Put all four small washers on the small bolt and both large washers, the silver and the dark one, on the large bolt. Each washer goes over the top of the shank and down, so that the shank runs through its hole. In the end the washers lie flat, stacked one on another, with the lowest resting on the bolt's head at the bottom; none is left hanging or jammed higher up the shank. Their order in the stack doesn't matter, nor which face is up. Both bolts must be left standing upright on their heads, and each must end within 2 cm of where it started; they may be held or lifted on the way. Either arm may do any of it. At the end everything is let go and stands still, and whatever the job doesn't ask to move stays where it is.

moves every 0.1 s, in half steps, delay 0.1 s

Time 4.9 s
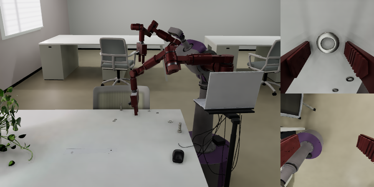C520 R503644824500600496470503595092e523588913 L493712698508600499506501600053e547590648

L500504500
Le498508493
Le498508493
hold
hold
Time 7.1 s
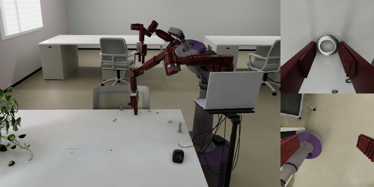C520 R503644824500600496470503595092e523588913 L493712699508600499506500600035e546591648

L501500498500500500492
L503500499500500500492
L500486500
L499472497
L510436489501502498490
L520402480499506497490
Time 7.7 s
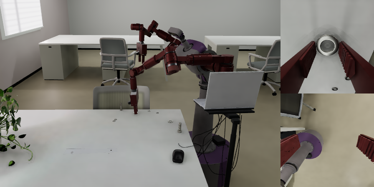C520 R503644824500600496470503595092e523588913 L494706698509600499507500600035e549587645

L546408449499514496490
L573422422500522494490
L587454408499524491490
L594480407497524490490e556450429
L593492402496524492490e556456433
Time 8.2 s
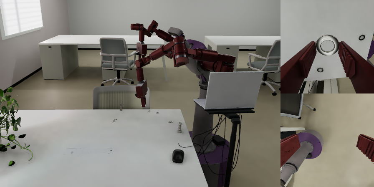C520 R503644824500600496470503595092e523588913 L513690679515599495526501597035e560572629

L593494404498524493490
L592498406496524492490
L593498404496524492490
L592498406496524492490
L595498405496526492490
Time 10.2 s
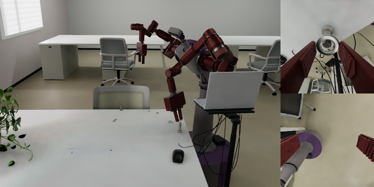C520 R503644824500600496470503595092e523588913 L563692629523595479565501576035e595559600

hold
L503508497
L505514491
L508514490
L509514493
L507510494
L506508496e496492511
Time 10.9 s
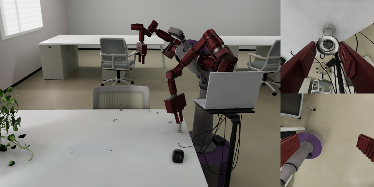C520 R503644824500600496470503595092e523588913 L564695627523595479565501576035e595560600

L503504499e495490513
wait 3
L501502498
L503502499
L502504501
L500508500
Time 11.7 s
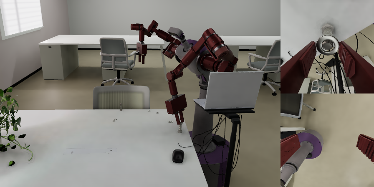C520 R503644824500600496470503595092e523588913 L565697627523595479565501576035e594559600

L498514499503500503490
L498520499506500507490
L500528500506500507490e501498503
L499532502506500507490e496498505
L502532501506500507490
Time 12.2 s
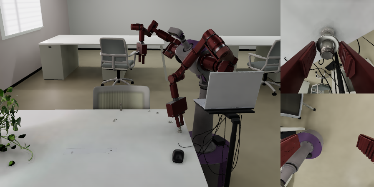C520 R503644824500600496470503595092e523588913 L564703627518597483566501575035e594560599

L500534500506500507490
L501526498
L503518499501500503490
L500510500
hold
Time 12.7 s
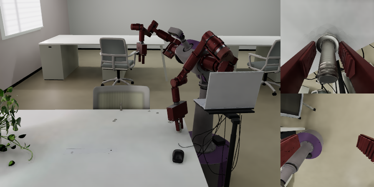C520 R503644824500600496470503595092e523588913 L564708627514598486566501575035e594562599

hold
hold
hold
L501500498500498500519
L501498498500500500519
L500478500500500500507
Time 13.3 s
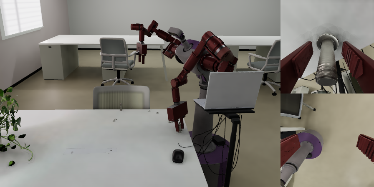C520 R503644824500600496470503595092e523588913 L564708627514598486566501576053e595561599

L499460502
L494438517501496503500
L490422533503494503500
L480436567503488503500e503458537
L471454598504480506500e470458559
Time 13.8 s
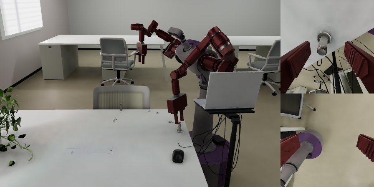C520 R503644824500600496470503595092e523588913 L562693635514598489561501580053e599555602

L468476612504480506500
L468492612504482506500
L474500595502484505500
L480504572501488504500
L488522545501492503500
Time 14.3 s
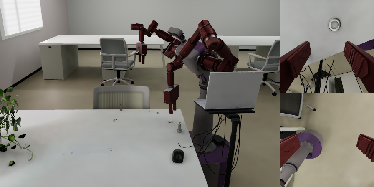C520 R503644824500600496470503595092e523588913 L555691661510599494546501589053e587550617

L494538521
L500552506e460510539
L499560502e456512544
L500552500
L502542501
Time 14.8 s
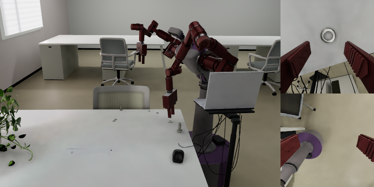C520 R503644824500600496470503595092e523588913 L554703664509599495545501589053e578552626

L501526498
L501510498
hold
hold
hold
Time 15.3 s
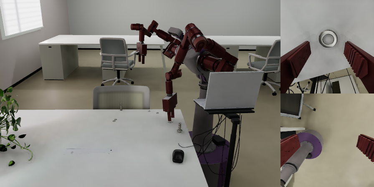C520 R503644824500600496470503595092e523588913 L554707664509599495545501589053e574555628

hold
L500508500
L500518500
L501520503
L501520503
L500516500
L501510498
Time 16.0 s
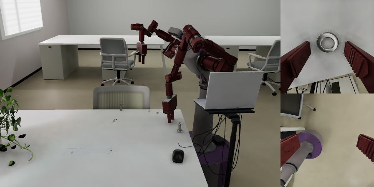C520 R503644824500600496470503595092e523588913 L554711664509599495545501589053e571556630

L500508500e495496519
L500506500e495496519
hold
hold
hold
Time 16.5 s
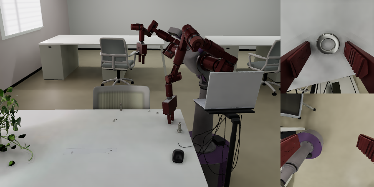C520 R503644824500600496470503595092e523588913 L554712664509599494545501589053e571556633

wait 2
L499502502500498500473
L499502502500498500473
L500502500500498500490
L502496501500500500492
L502496501500500500492
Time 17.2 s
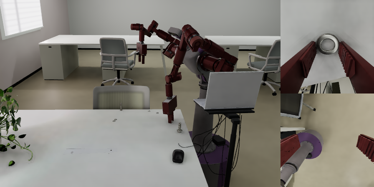C520 R503644824500600496470503595092e523588913 L554712665509599495545501590035e572555631

L500496500500500500492
L501486498
L500474500
L502438488498502499490
L504406476499506497490
L510410438495512490490
L519426401491518484490
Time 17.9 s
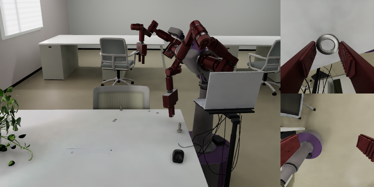C520 R503644824500600496470503595092e523588913 L556695658513599492550501586035e583550623

L522456387489520483490
L521482384489522483490
L518494409490518486490e514502484
L513498435493512491490e508498496
L510502461495506496490
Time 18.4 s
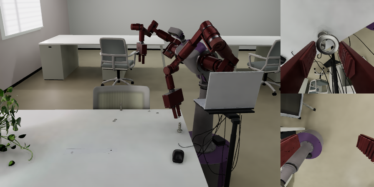C520 R503644824500600496470503595092e523588913 L561689633524595480565500576035e592550612

L506504483
L507510492
L510516491
L510514491
L507510494e494498511
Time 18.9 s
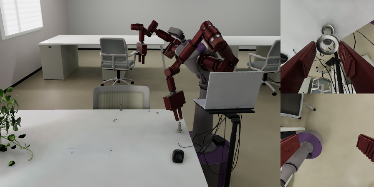C520 R503644824500600496470503595092e523588913 L563691629524595478565501576035e593550611

L506508496e493496514
L503504497
hold
hold
hold
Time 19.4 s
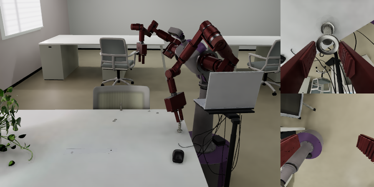C520 R503644824500600496470503595092e523588913 L564693628524595479565501576035e592550612

hold
L497504503
L494508504
L497506501
L501506498
L503504499e494498511
Le495496509
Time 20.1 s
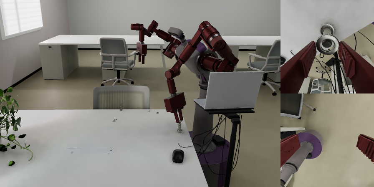C520 R503644824500600496470503595092e523588913 L564695628524595479565500576035e591550613

hold
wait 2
L499502497
L498504495
L499504496
L503506497
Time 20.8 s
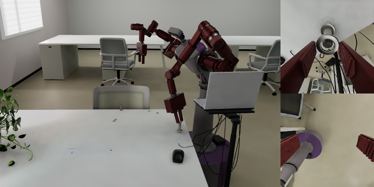C520 R503644824500600496470503595092e523588913 L563695628524595478565501576035e590550614

L505506498
L505506498e493496512
L503504497e493496512
hold
hold
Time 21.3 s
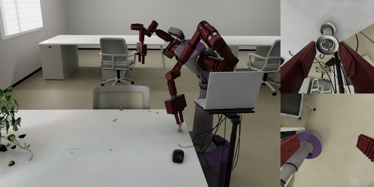C520 R503644824500600496470503595092e523588913 L564696627524595479565501576035e590550615

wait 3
L501502498
L500506500
L500508500
L500514500503502503490
L502518501506500507490
L501526503507500509490e502500501
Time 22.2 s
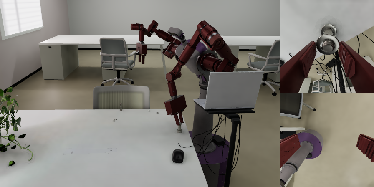C520 R503644824500600496470503595092e523588913 L564699627522596480566501576035e589550615

L499532502507500509490e497502503
L500532500506500507490
L500530500506500507490
L502522501504500506490
L502516501
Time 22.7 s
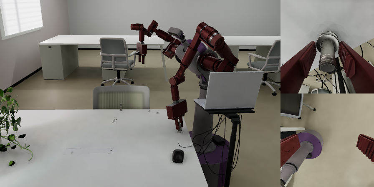C520 R503644824500600496470503595092e523588913 L564706627515598486566501575035e589552614

L500510500
hold
hold
hold
L500500500502500501514
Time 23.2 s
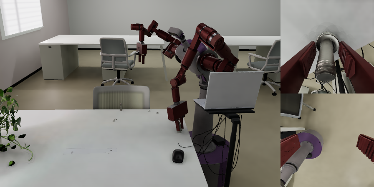C520 R503644824500600496470503595092e523588913 L564708627515598486566501575035e589552613

L500498500502500501513
L500476500500498500505
L500454500
L492430516501486503500
L486412533501472503500
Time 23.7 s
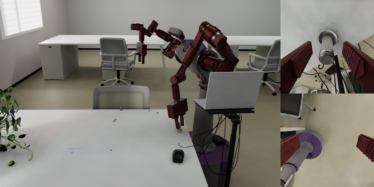C520 R503644824500600496470503595092e523588913 L564699629515598487562501578047e592549614

L472430564501446503500
L461452588501426503500
L459476600502420501500
L460494598500420500500
L459500600500418500500e454490573
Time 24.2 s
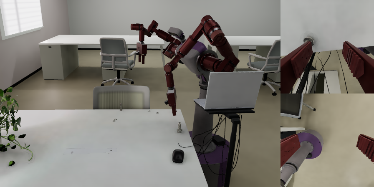C520 R503644824500600496470503595092e523588913 L555688651518598499499501600047e592543624

L461500601502418501500
L458498602501418503500
L457498601499418502500
L460500598500418500500
L457500599499418502500e479498563
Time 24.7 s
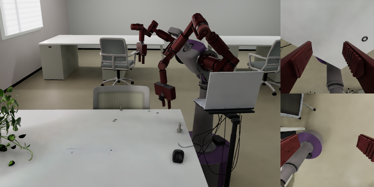C520 R503644824500600496470503595092e523588913 L544688678513598512427501569047e583541644

L457500599499418502500e482500561
L457498599499422502500
L465502585499434502500
L470506570499444502500e489504558
L482526544500464500500e475518523
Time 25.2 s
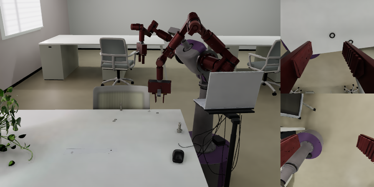C520 R503644824500600496470503595092e523588913 L534689702501599515400500505047e579542662

L490544522500484500500
L497558508500494500500
L499564502
L502556501e457540482
L500546500e463538474
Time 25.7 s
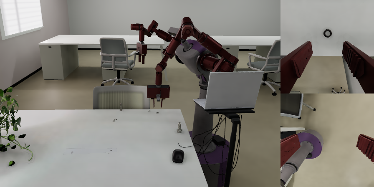C520 R503644824500600496470503595092e523588913 L532703704499599515400500498047e571548667

L500526500
L500512500
L498504499
Le497504486
Le497502484
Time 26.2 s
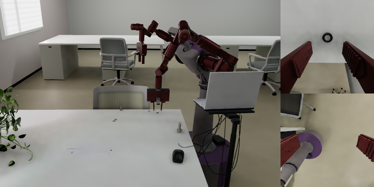C520 R503644824500600496470503595092e523588913 L532707704500599515400500499047e567553664

hold
hold
hold
L501508498500500500489
L503516499500500500489
